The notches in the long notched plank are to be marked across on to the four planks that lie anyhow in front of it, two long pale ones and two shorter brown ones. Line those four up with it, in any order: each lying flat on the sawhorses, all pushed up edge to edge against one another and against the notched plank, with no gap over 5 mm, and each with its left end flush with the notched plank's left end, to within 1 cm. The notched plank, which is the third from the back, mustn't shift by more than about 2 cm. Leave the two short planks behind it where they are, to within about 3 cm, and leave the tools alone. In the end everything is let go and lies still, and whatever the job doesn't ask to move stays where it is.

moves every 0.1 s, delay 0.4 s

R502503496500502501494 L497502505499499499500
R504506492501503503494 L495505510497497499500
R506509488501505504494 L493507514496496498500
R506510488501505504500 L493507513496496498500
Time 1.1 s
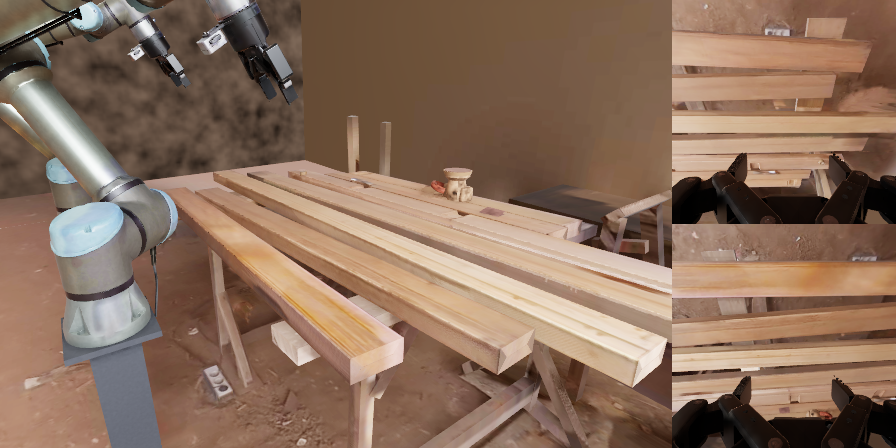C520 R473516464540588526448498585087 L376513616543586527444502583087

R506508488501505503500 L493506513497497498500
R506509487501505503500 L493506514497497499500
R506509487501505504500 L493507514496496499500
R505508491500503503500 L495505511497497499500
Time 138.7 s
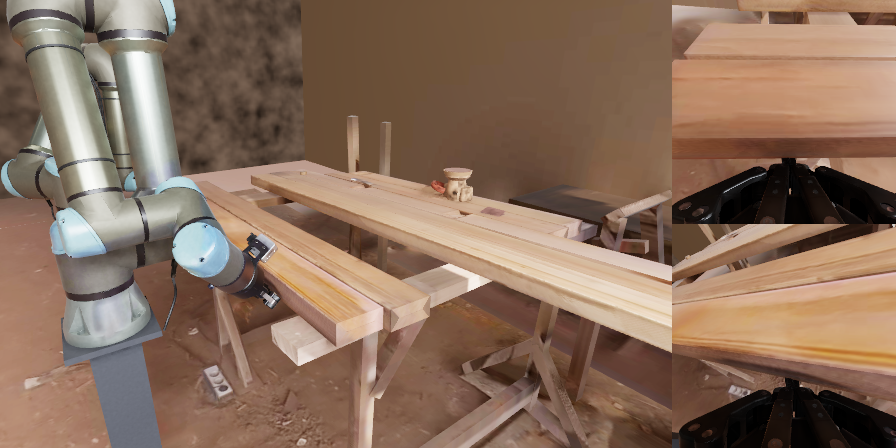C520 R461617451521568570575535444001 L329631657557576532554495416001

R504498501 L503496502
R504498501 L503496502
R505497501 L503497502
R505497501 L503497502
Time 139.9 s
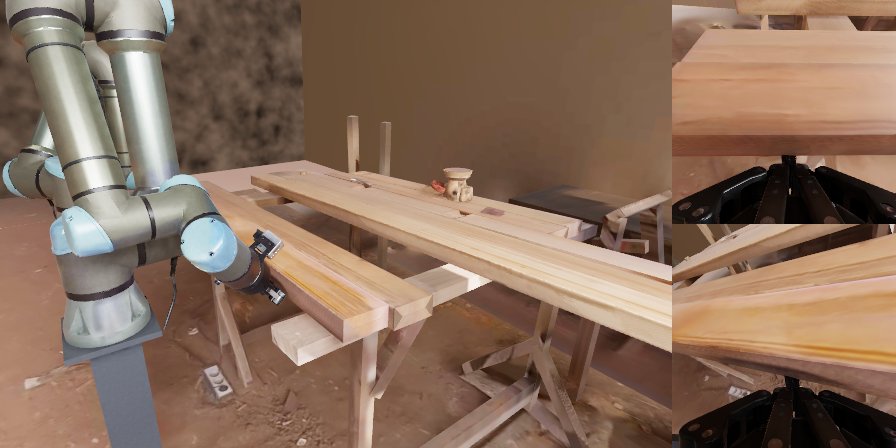C520 R464616452521568570575535444001 L331629658556576532554495416001

R509498503 L507498505
R509499503 L507498504
R510498503 L507498504
R509499503 L507498505
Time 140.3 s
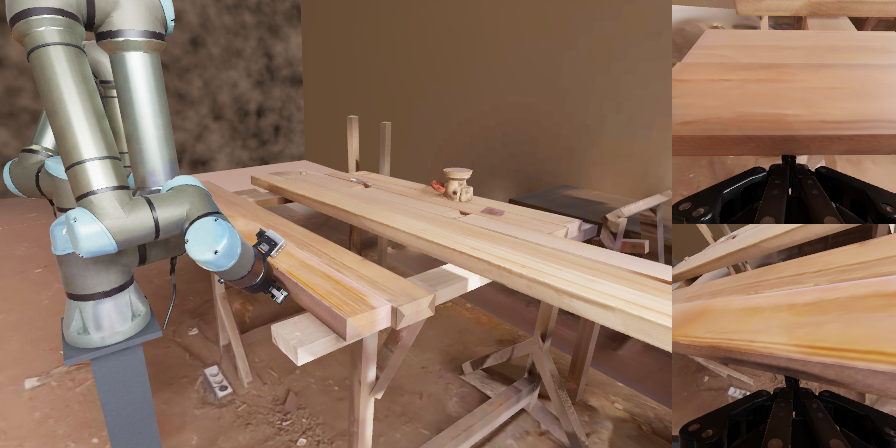C520 R466616453521568570575535444001 L333629659557576532554495416001

R509499504 L507498505
R509499504 L507498505
R510498504 L507498504
R509498503 L508498504
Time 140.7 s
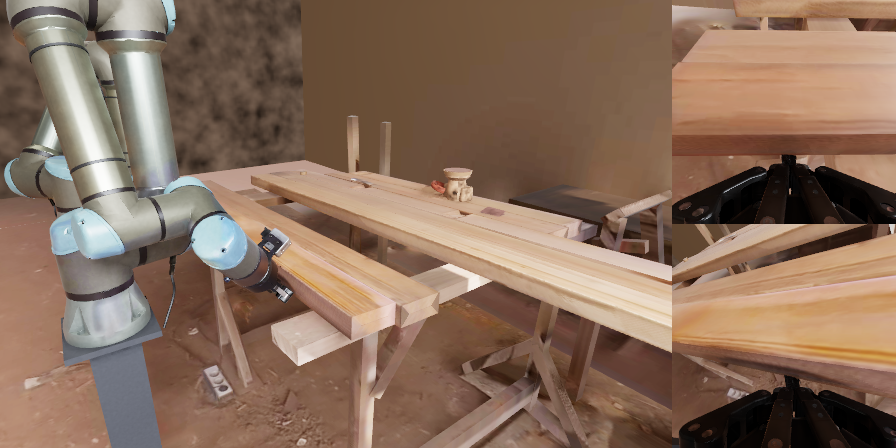C520 R467616454521568570575535444001 L335629660556576532554495416001

R510498503 L508499504
R509499503 L508499505
R510499504 L507499505
R509499504 L507498505
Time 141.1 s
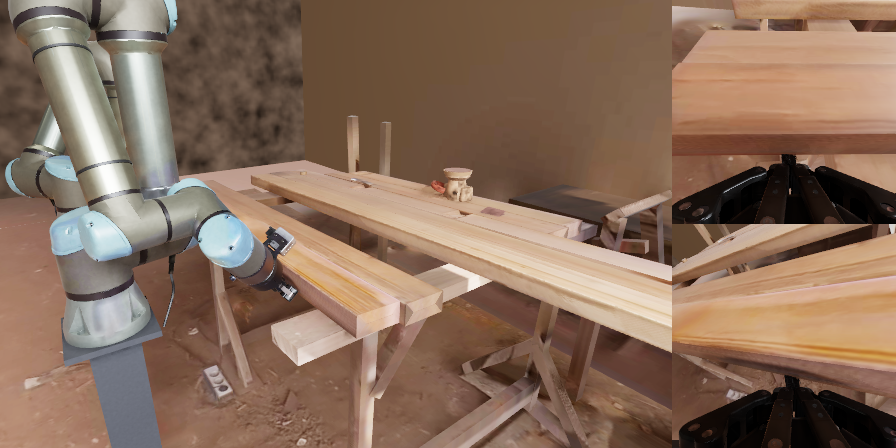C520 R470616456521568570575535444001 L337629661556576532554495416001

R510498504 L507498504
R509498504 L508498504
R510498504 L508498505
R509498504 L508498505
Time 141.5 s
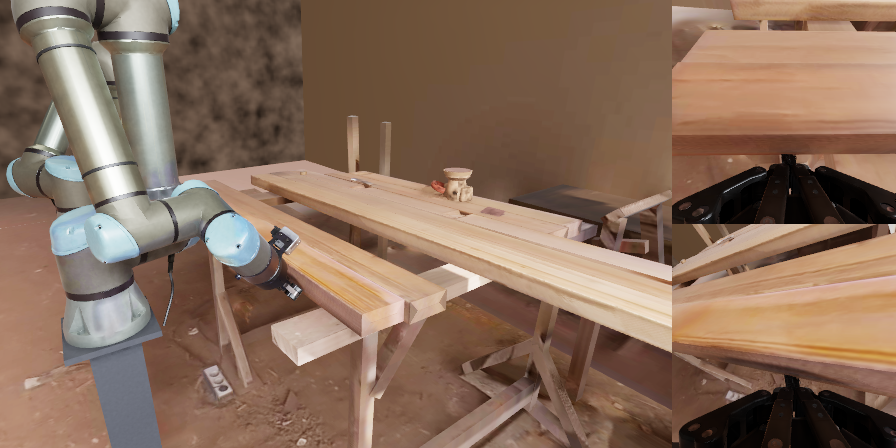C520 R472616457521568570575535444001 L339629663556576532554495416001

R510499504 L507498504
R510498503 L507498504
R510499504 L507498504
R509498504 L508498505
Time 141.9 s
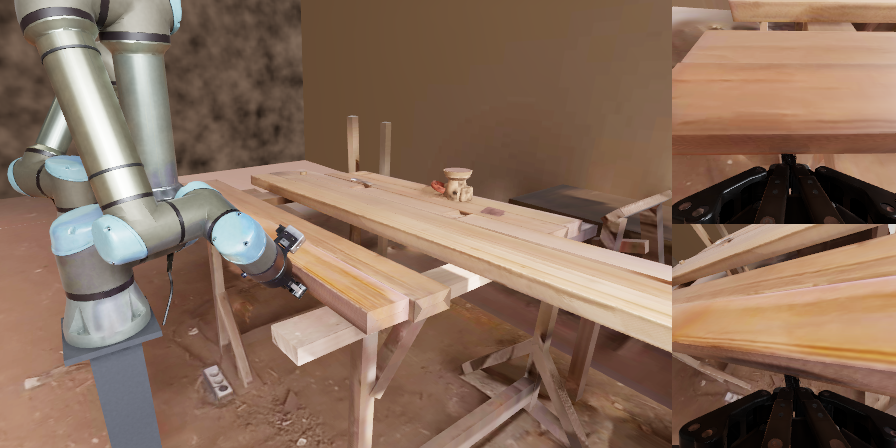C520 R474616458521568570575535444001 L341629664556576532554495416001

R509499504 L507499505
R509498504 L508499505
R510498504 L507499504
R510498504 L507498504
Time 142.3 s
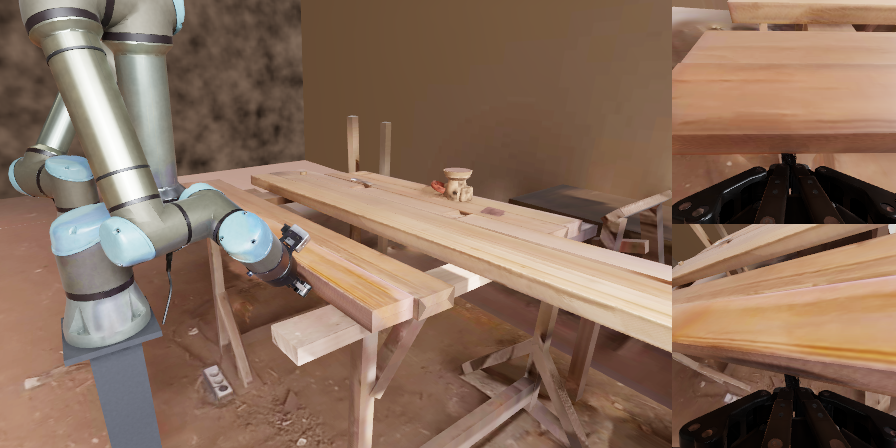C520 R477616460521568570575535444001 L343629665556576532554495416001

R510498504 L507498504
R510498504 L508498505
R510498504 L508498505
R509499503 L507498505
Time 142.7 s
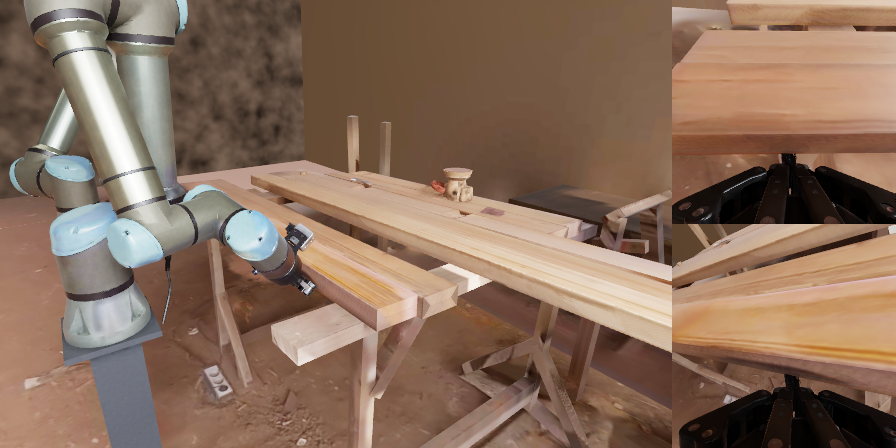C520 R479616461521568570575535444001 L345629666556576532554495416001

R509499503 L507498504
R510498504 L507498505
R510498504 L508498505
R510498504 L508499505
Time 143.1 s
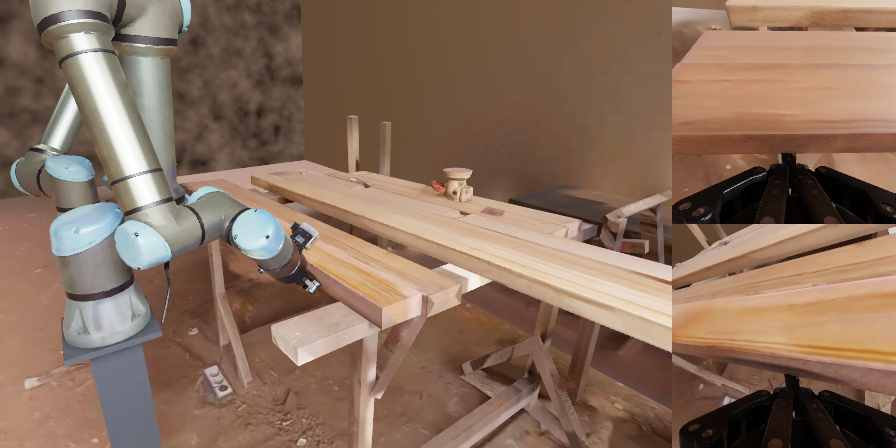C520 R481616463521568570575535444001 L348629668556576532554495416001

R510498504 L508499504
R510498504 L507498504
R510498504 L507498504
R509498504 L507498504
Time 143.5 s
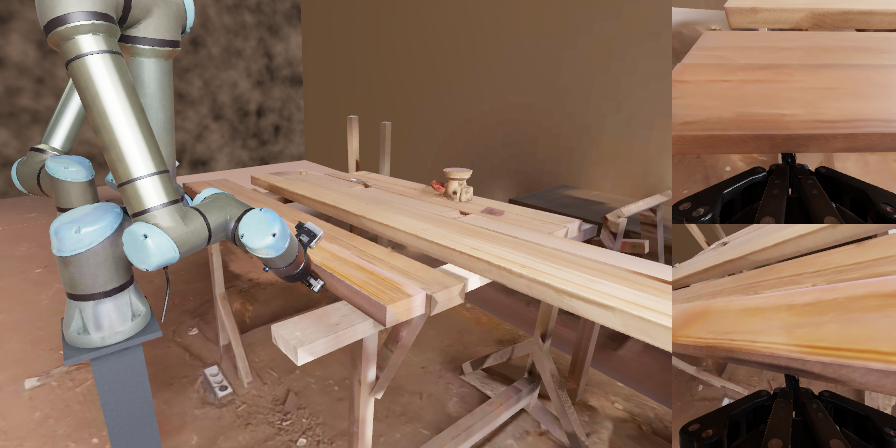C520 R483616464521568570575535444001 L349629669556576532554495416001

R508498503 L506498504
R507498503 L505498503
R507499502 L505498503
R507498503 L505498503
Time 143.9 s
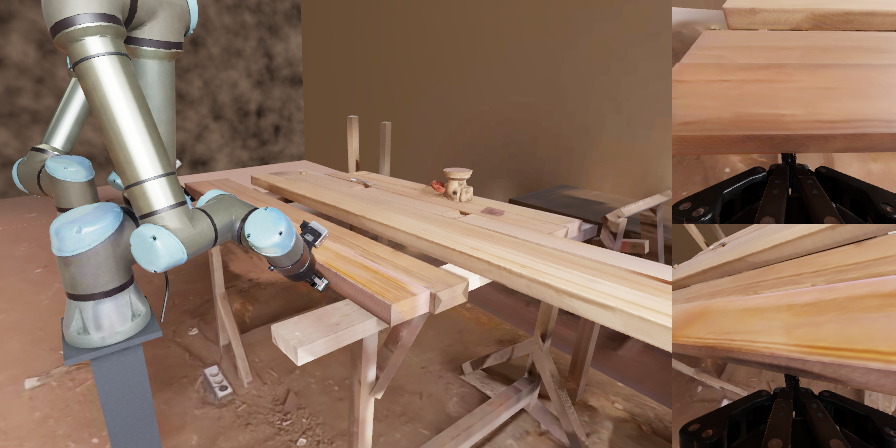C520 R486616465521568570575535444001 L352629670556576532554495416001

R505498502 L504498503
R505498502 L504498503
R506498502 L504499503
R506499502 L504499503
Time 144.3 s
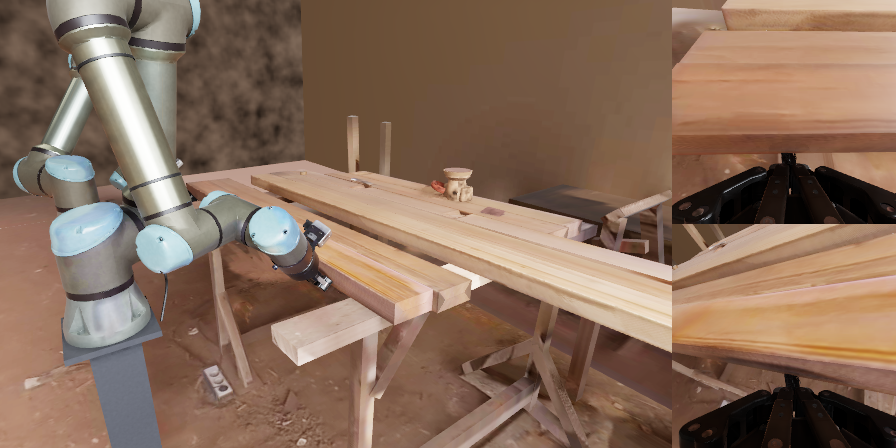C520 R487616466521568570575535444001 L353629671556576532554495416001

R506498502 L504498502
R505498501 L504498502
R506498501 L504498502
R505499501 L504498502
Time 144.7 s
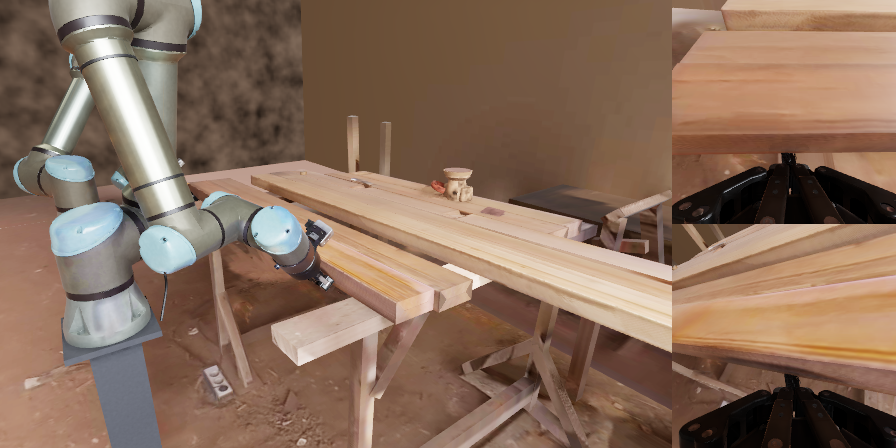C520 R488616467521568570575535444001 L354629671556576532554495416001

R506498502 L504498502
R506498502 L504498502
R506498502 L504498502
R505499501 L503498502
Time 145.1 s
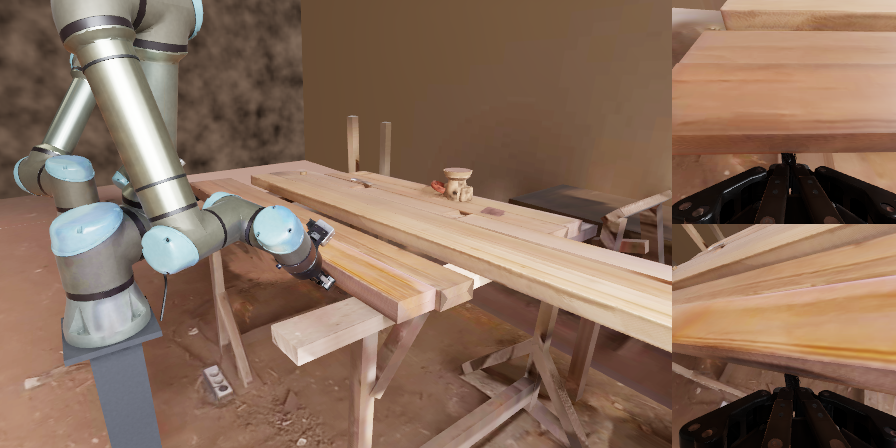C520 R489616467521568570575535444001 L354629672556576532554495416001

R505498502 L503498502
R505498502 L504498502
R506498502 L504498503
R505499501 L504498502
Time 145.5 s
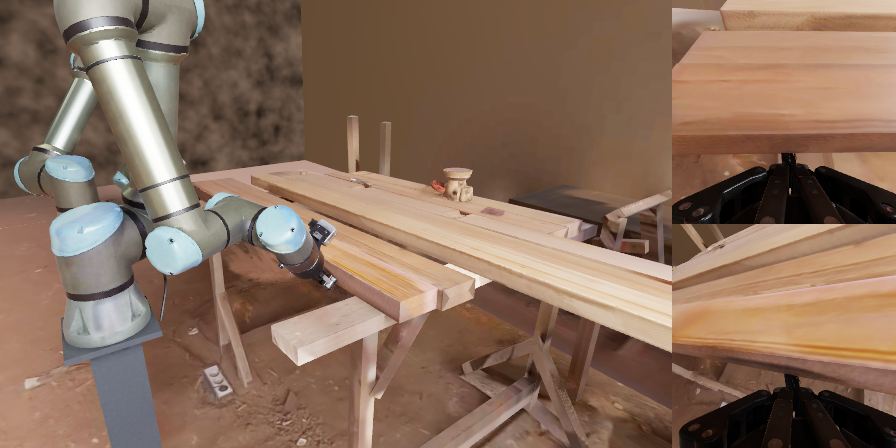C520 R490616467521568570575535444001 L355629672556576532554495416001

R504498501 L503498502
R503498501 L502498501
R503498500 L502498501
R503498500 L502498501
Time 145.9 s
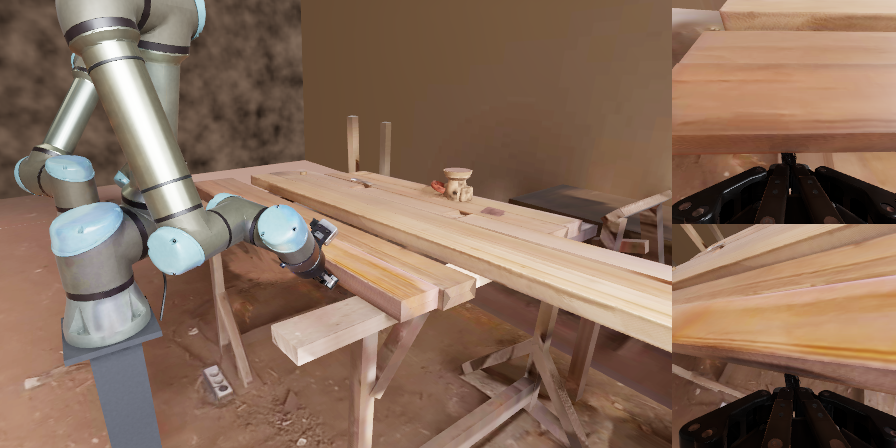C520 R490616468521568570575535444001 L356629673556576532554495416001

R503498500 L502498501
R503498500 L502498501
R503498500 L502498501
R503498500 L502498501
R503498500 L502498501
R503498500 L501498501
R503498500 L502498501
R503498500 L502498501
R503498500 L502498501
R504498501 L502498501
R505498501 L503498502
R506498502 L505498503
R507498502 L506498503
R508498503 L507498503
R509499503 L507498503
R510499504 L508498504
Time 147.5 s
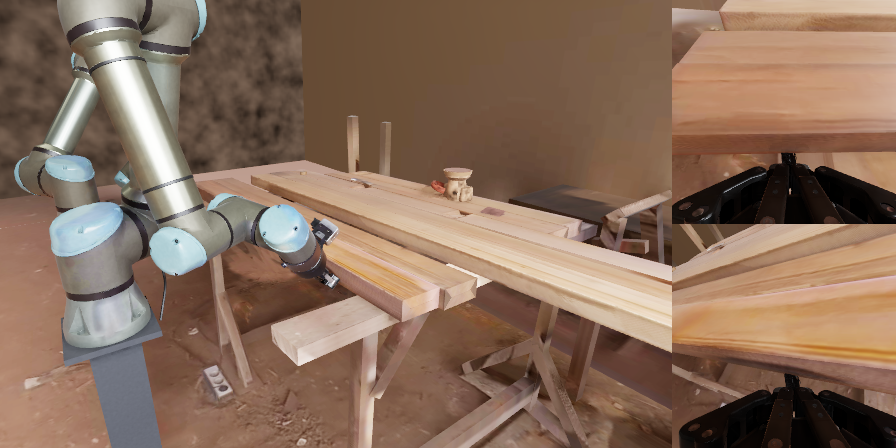C520 R491616468521568570575535444001 L357629673556576532554495416001

R510499504 L508498504
R500500500 L500500500
R500500500 L500500500
R493500497
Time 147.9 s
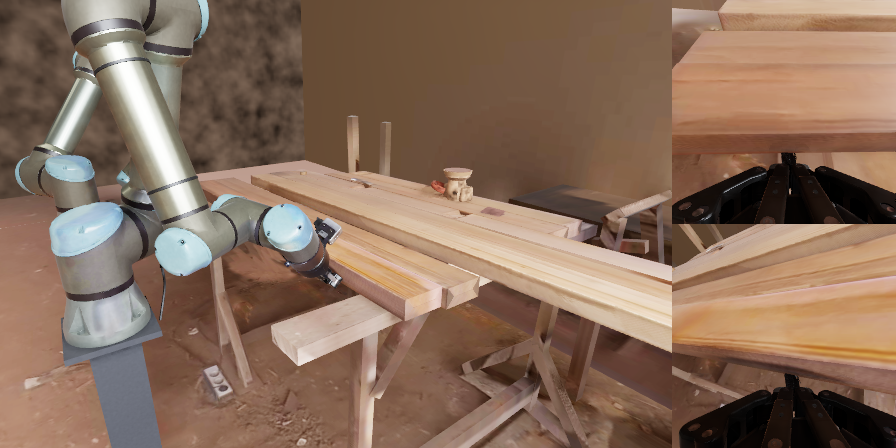C520 R492616469521568570575535444001 L358629674556576532554495416001

hold
hold
hold
hold
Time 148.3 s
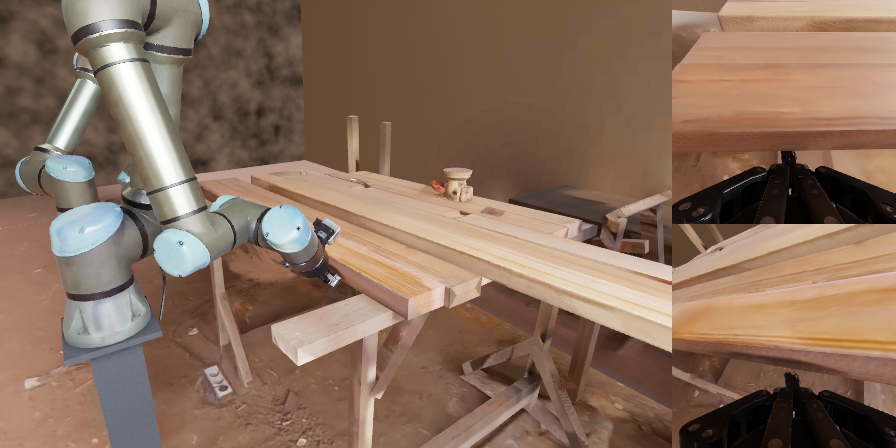C520 R492616469521568570575535444001 L359629674557576532554495416001

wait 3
R500503499 L500504500
R500507499 L500507500
R502510502 L501508502500499500500
R503510506 L502507503
R504509509500499501500 L503506505
R505508509 L503506505500499500500
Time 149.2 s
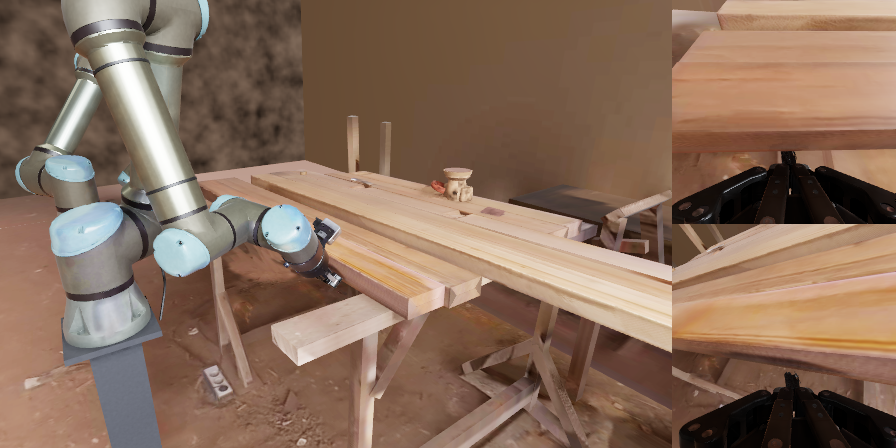C520 R492616469521568570575534444001 L359630674557576532554495416001

R506509509 L503506505
R505509509 L503506505
R503503506 L502501504
R501496503 L501495502
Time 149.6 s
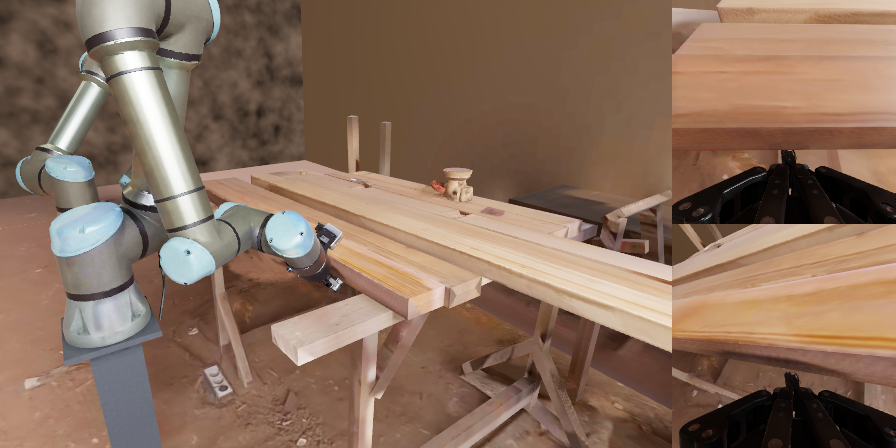C520 R493619471521568570576534444001 L360632675556576532554495416001

R501494501 L501493501
R503495501 L502494501
R503497501 L502496502
R503496501 L503496502
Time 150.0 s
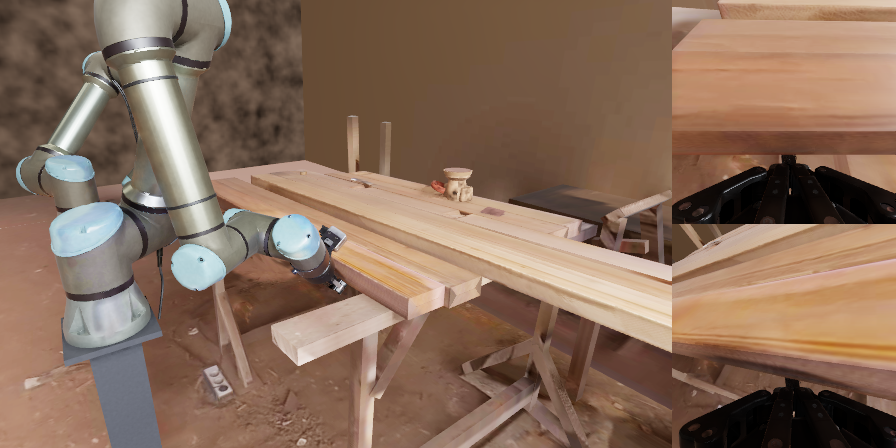C520 R495622473520568570576535445001 L360634677556576532555495417001

R503496502 L503496502
R504496502 L503496502
R504496502 L503496502
R504497502 L504496503
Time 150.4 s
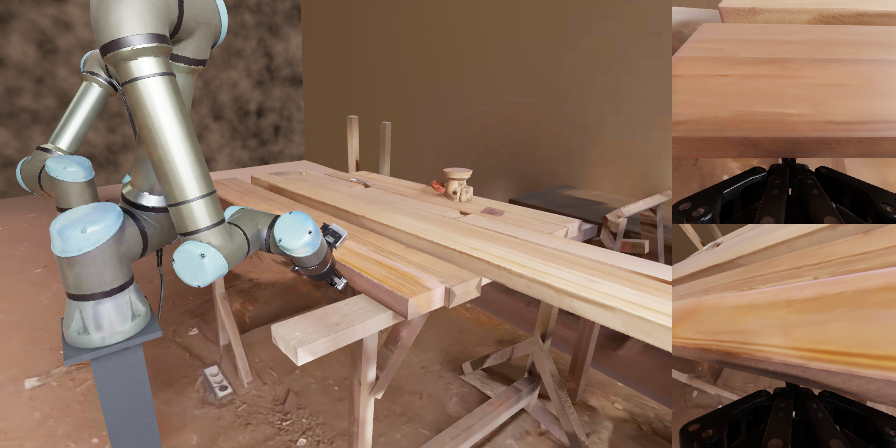C520 R496620474520568570576535445001 L361632677556576532555495417001

R505497502 L505495503
R506497502 L506495504
R507497503 L507495504
R507497503 L508495505
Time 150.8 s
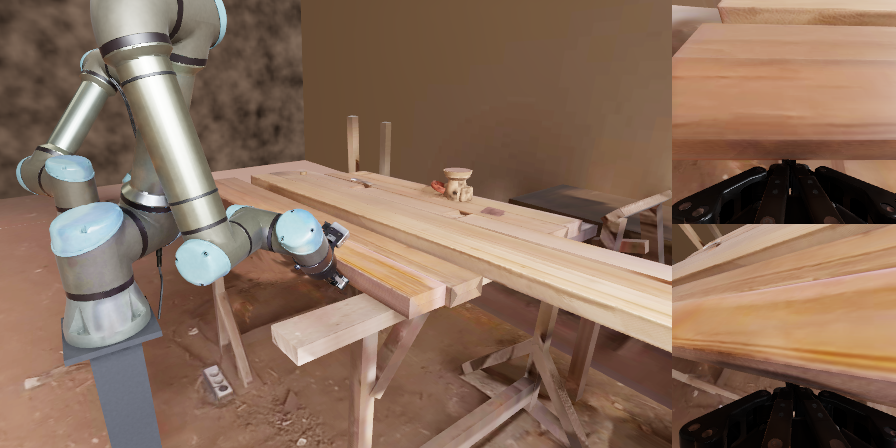C520 R496620474520568570575535445001 L361633677556577532555495417001

R508497503 L508495504
R508497503 L508496504
R509497503 L508495504
R509497504 L508495505
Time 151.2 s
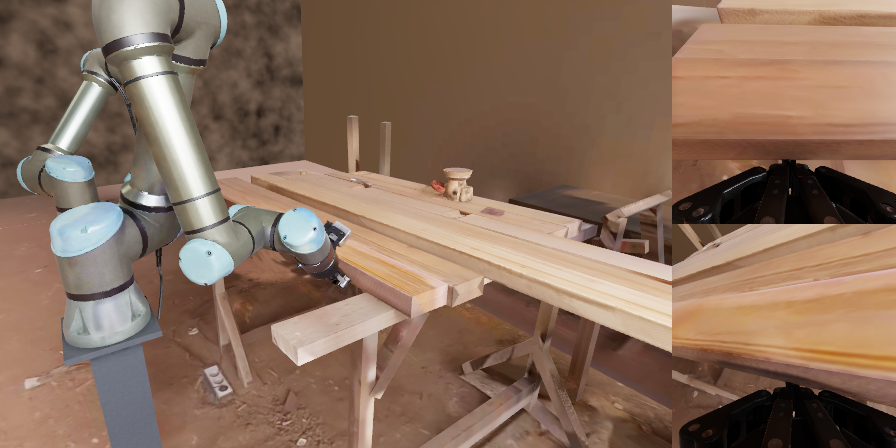C520 R497619475520568570575535445001 L363632678556577532555495417001

R509498503 L508496505
R508498503 L508495505
R508497503 L508495505
R509497503 L508496504
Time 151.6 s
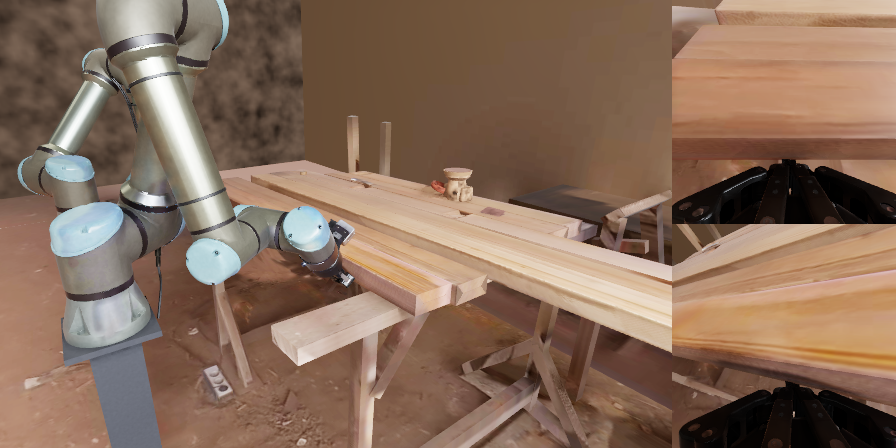C520 R500619476520568570575535445001 L365632679556577532555495417001

R509497504 L509495505
R509498503 L508496505
R508497503 L508496505
R508497503 L508496504
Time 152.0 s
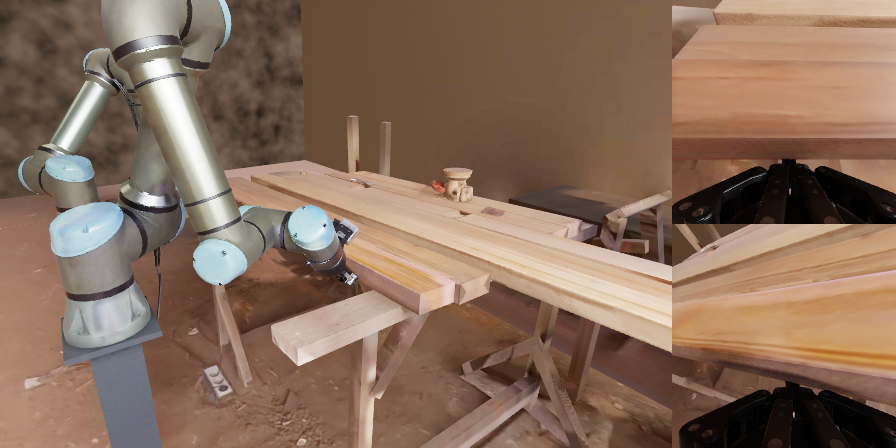C520 R501619477520568570575535445001 L367632680556577532555495417001

R508497503 L508496504
R509497504 L508496504
R509497504 L508496504
R509497504 L508496504
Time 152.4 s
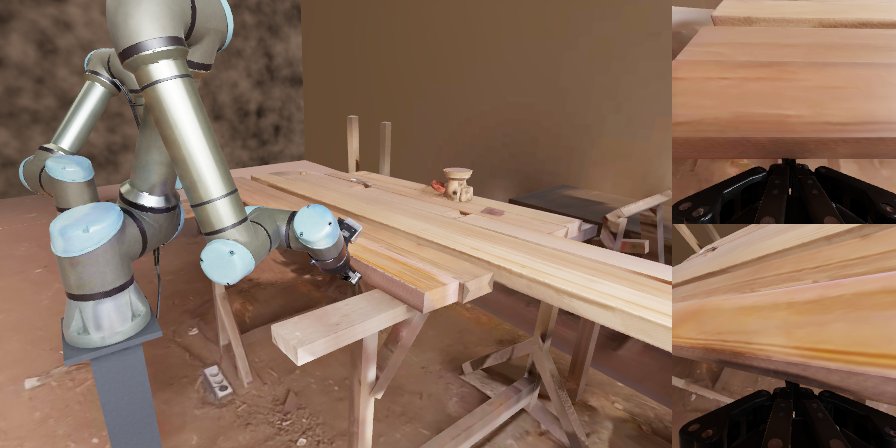C520 R503619478520568570575535445001 L369631681556577532555495417001

R508498503 L508496504
R508498503 L508496504
R506498502 L506496504
R506497502 L506497503
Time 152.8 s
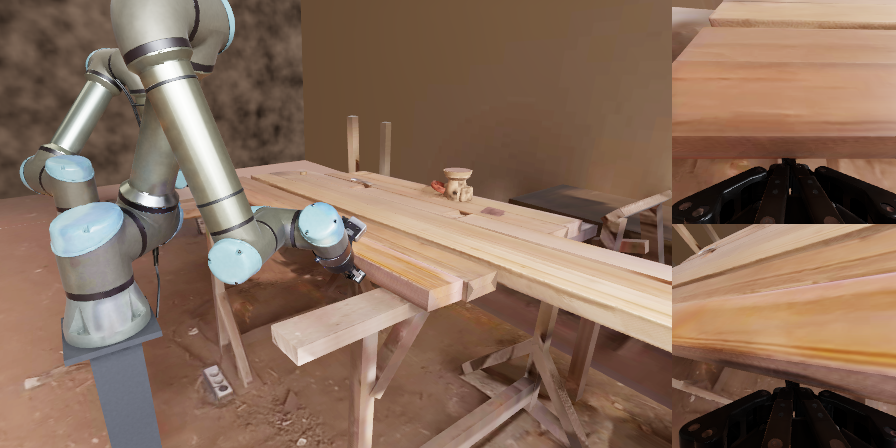C520 R506618479520568570575535445001 L371631682556577532555495417001

R505497502 L505497503
R506497502 L506497503
R504498502 L504497503
R505498502 L505497503
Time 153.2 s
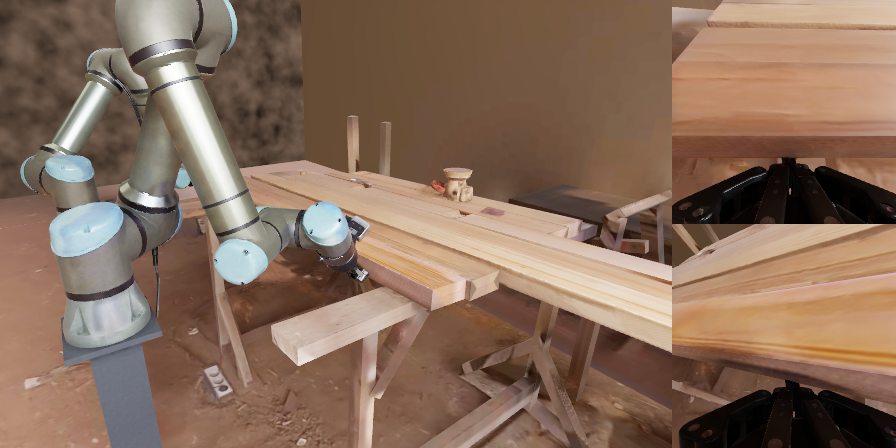C520 R507618480520568570575535445001 L373631682556577532555495417001

R505498502 L504496503
R505498502 L505496503
R505498502 L505496502
R504497501 L504496502
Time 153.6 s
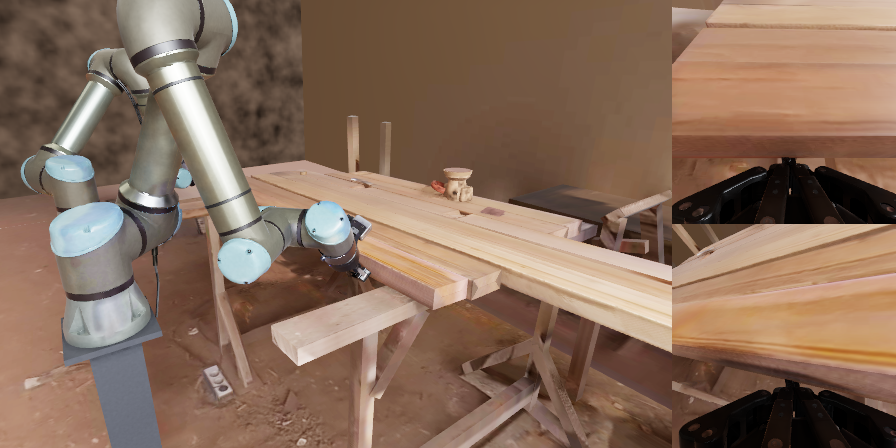C520 R508618480520568570575535445001 L374631683556577532555495417001

R505497501 L504496502
R504497501 L504496503
R505497502 L505496503
R505498502 L505496503
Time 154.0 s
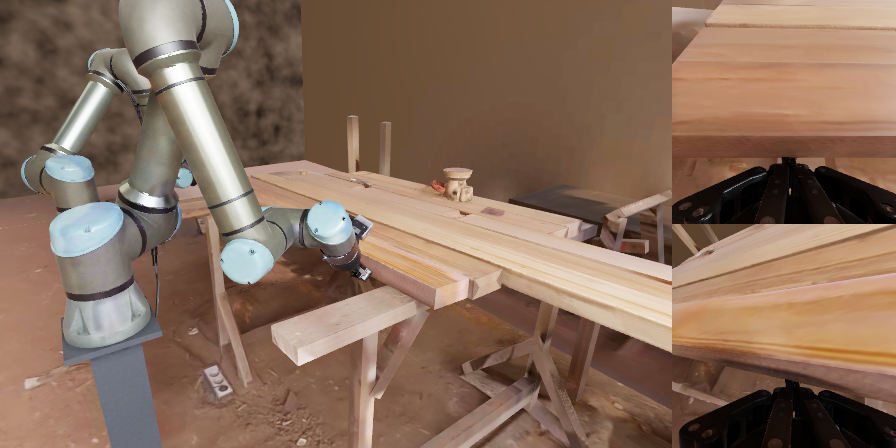C520 R509618481520568570575535445001 L374631683555577532555495417001

R505498502 L505496503
R505498501 L505496503
R505498501 L505496503
R505498502 L505497502
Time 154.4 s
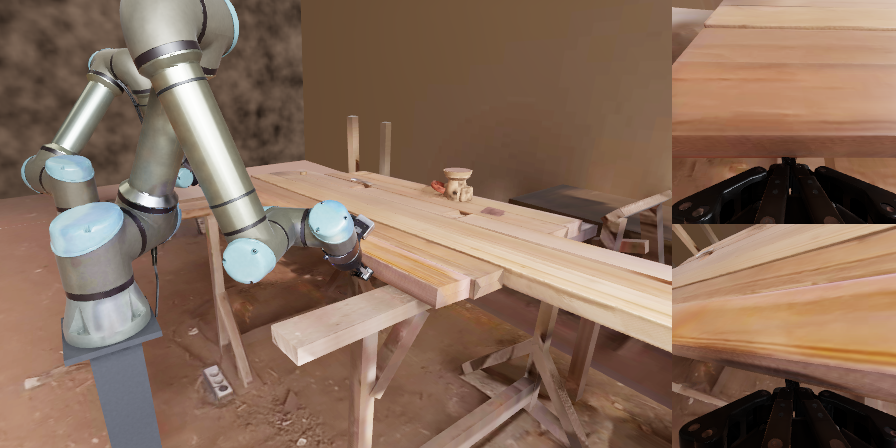C520 R510618481520568570575535445001 L375631684556577532555495417001

R504498501 L504497502
R503498501 L503497502
R502498500 L502497502
R502498501 L502497502
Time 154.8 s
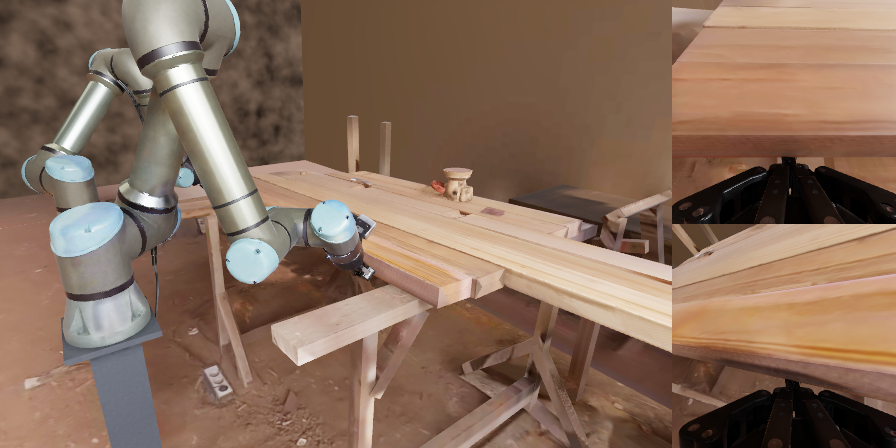C520 R511618481520568570576535445001 L376630684556577532555495417001

R502498500 L502497501
R502498500 L502497501
R502498500 L502497501
R502498500 L502497501
R502498500 L502497501
R502498500 L502497501
R502498500 L502497501
R502498500 L502497501
R502498500 L502497501
R502498500 L502497501
R502498501 L503497502
R503498501 L504496503
R503498501 L504496503
R503498501 L504497502
R503498502 L504496503
R503498502 L504496503
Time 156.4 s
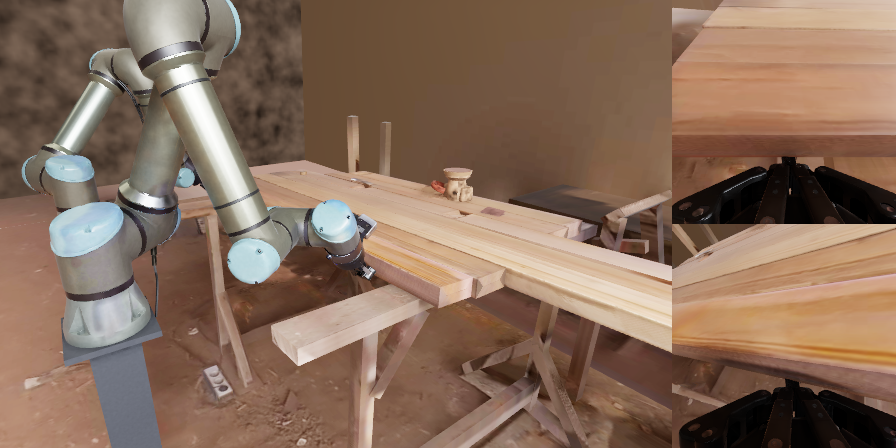C520 R511618481520568570576535445001 L377630684556577532555495417001

R503498502 L504496503
R503498501 L504497502
R503498501 L504497502
R503499501 L503497502
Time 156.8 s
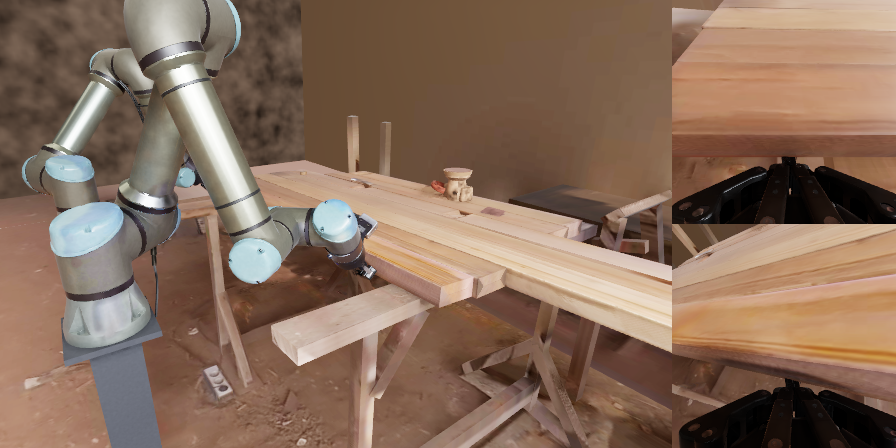C520 R512618482520568570575535445001 L377630685556577532555495417001

R503499501 L503497502
R503499502 L503497502
R503499501 L503497502
R502499501 L503497502
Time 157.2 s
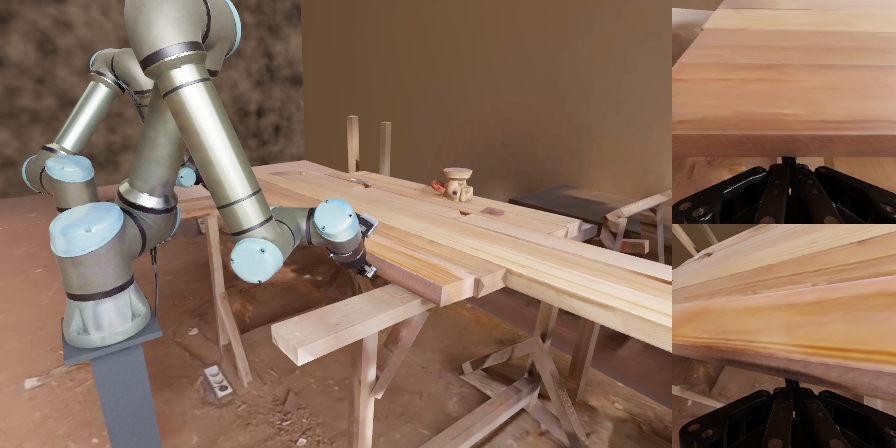C520 R513618482520568570576535445001 L378630685556577532555495417001

R502499501 L503497502
R502498501 L503496502
R502498501 L503497502
R502498501 L503497502
R502499501 L503497502
R502499501 L502497502
R502499501 L502497501
R502498501 L502496501
R502498501 L502496501
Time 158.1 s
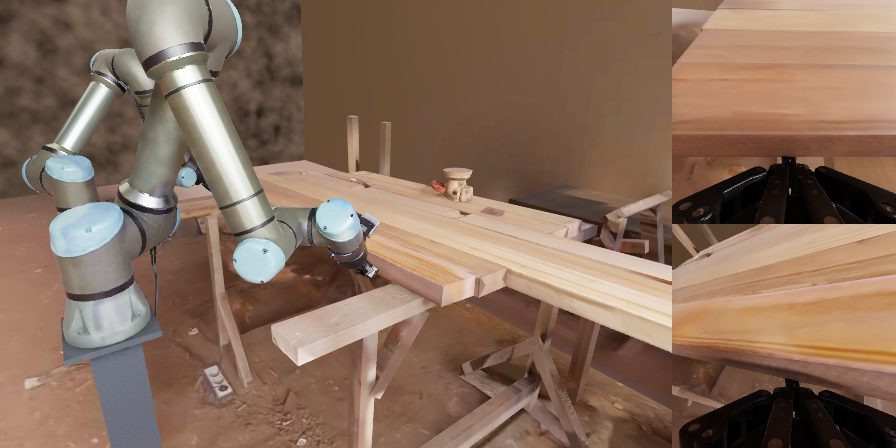C520 R513618482520568570575535445001 L378630686556577532555495417001

R501498501 L502496501
R501498501 L502496501
R502498501 L502496501
R502498501 L502497501
R502498501 L502497501
R501498501 L502497501
R501498501 L502497501
R502500501 L502499502
R503502501 L503501502
R503503501 L503503502
R502503501 L503503501
R499503499 L500503499
R496504497 L497503497
R495499493 L493498495
R494494490 L490493494
R495489488 L489488495
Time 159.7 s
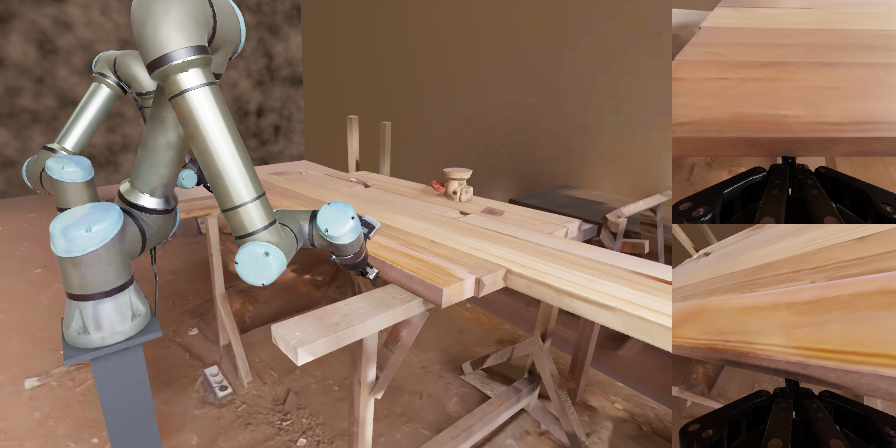C520 R514619483520568570576535445001 L379632686556576532555495417001

R495488488 L489487495
R496489488 L489487495
R496489488 L490487494
R496489488 L490487494
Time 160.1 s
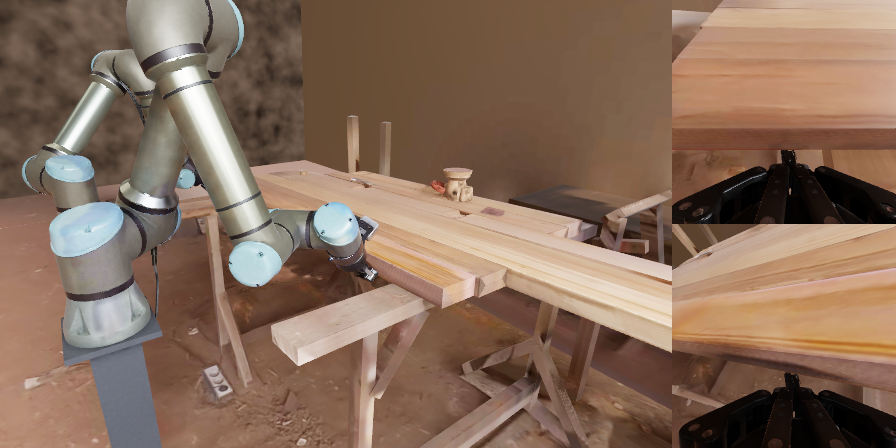C520 R512618480520568570576535445001 L377630684556576533555495417001

R496490490 L492490495
R496489493500500500529 L493488497499500500529
R497487496500500500529 L495487498499500500529
R497484497500500500527 L495483499500499500528
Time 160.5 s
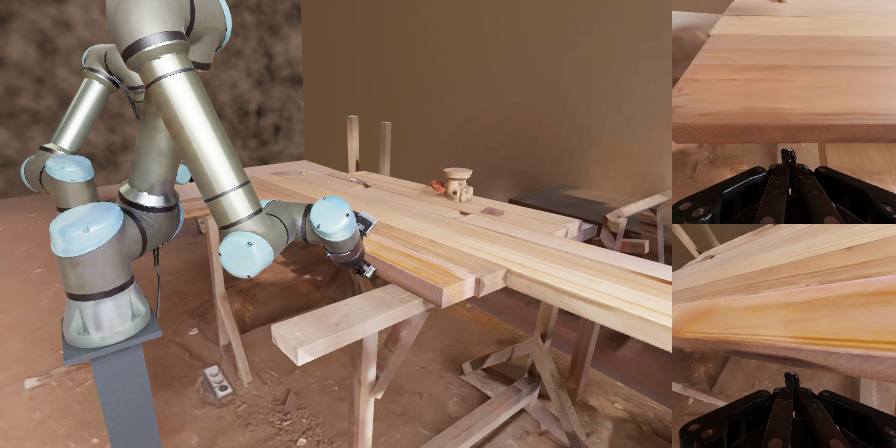C520 R511613475520568571576535445001 L373625682556576533555495417001

R497483497500500500513 L496484498500499500516
R497483497 L496484499
R498483497 L496484498
R498484497 L495484499
